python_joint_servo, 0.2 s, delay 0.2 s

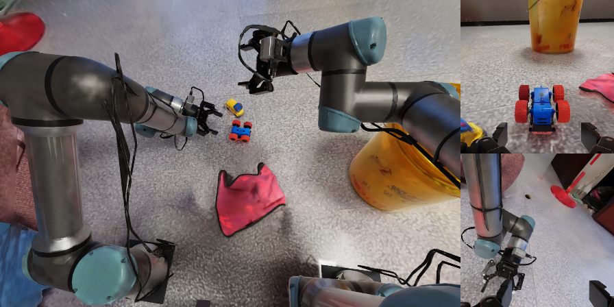R joints 93 -87 115 -155 -43 93, 535 52 440, 36 75 -55, 83 1 56, 87. L joints 85 -40 107 -157 -153 270, 570 154 88, -7 -89 -45, -100 8 0, 87. Camera 73 -2 876, 42 11 -90, 12 -99 -6
right.servo_j([1.630, -1.518, 2.014, -2.697, -0.745, 1.624])
right.gripper.move(0.087)
left.servo_j([1.484, -0.707, 1.868, -2.743, -2.670, 4.704])
left.gripper.move(0.087)

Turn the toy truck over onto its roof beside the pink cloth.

left.servo_j([1.491, -0.722, 1.872, -2.721, -2.672, 4.718])
